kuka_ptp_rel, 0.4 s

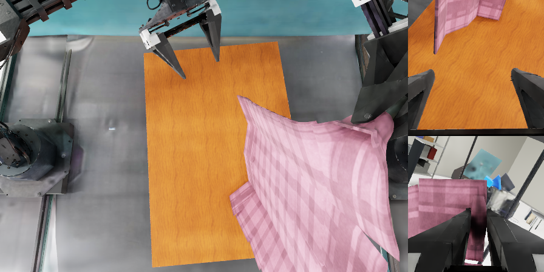R joints -11 -20 -1 91 53 -100, -94 -94 617, -67 71 22, 72 54 44, 11. L joints 40 20 -12 -58 95 98, 136 34 274, -75 -43 -50, -53 85 7, 69. Camera -159 15 811, 27 2 -96, 1 -100 -2

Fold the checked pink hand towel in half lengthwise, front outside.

R: PTP_REL {A1 0.13, A2 0.27, A3 -0.69, A4 0.45, A5 0.48, A6 -0.32}
R: GRIP(0.0)
L: PTP_REL {A1 -0.33, A2 4.03, A3 -3.09, A4 -2.35, A5 4.21, A6 3.50}
